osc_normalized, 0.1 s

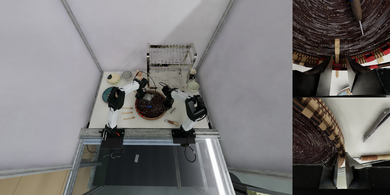R 218 -171 47, -2 0 -100, -44 -90 1, 14. L 332 82 50, -12 -16 -98, -89 45 4, 29. Camera -190 -4 979, 50 2 -87, 1 -100 -2

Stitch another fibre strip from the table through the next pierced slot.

[-0.002, -0.001, 0.000, 0.000, 0.000, 0.000, 1.00, -0.002, 0.004, 0.057, 0.000, 0.000, 0.000, 0.35]
